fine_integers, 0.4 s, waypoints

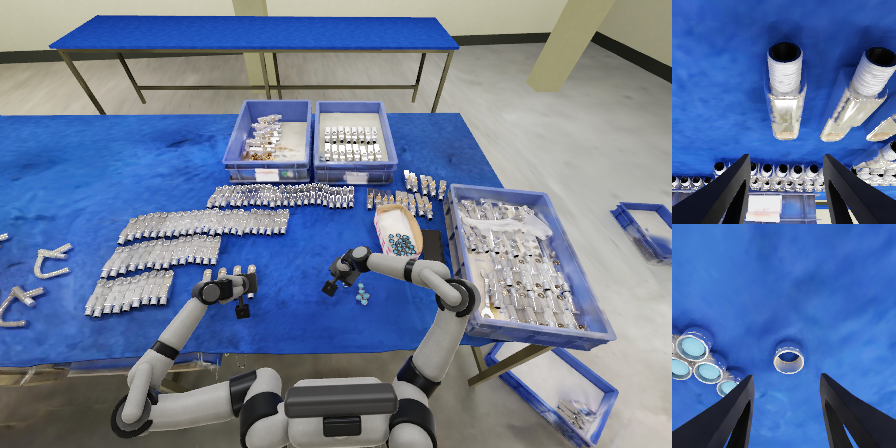R 441 -50 52, 4 -6 -100, 62 78 -2, 42. L 430 308 79, 54 6 -84, -11 99 -1, 45. Camera -69 18 1013, 63 -3 -77, -4 -100 2
44084,-5011,5224,10164,29090,-580,4159,43041,30824,7949,-1460,25602,351,4505

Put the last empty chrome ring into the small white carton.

44921,-5340,1483,10183,28957,-530,4318,43069,30840,7956,-1463,25595,350,4621
